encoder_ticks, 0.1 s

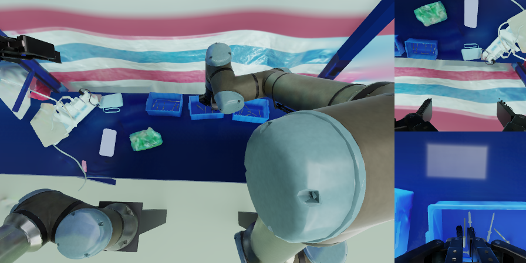R joints 104 -69 115 -136 -91 10, 477 -46 19, 0 0 -100, -8 100 0, 9. L joints 73 -127 111 -103 -83 -16, 369 364 433, 49 0 -87, -2 100 -2, 88. Camera 74 -5 768, 36 4 -93, 3 -100 -3
3229,1264,3351,502,1018,2160,9,2877,599,3313,876,1109,1869,88

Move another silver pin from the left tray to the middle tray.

3229,1262,3350,505,1018,2160,16,2877,599,3313,876,1109,1869,88
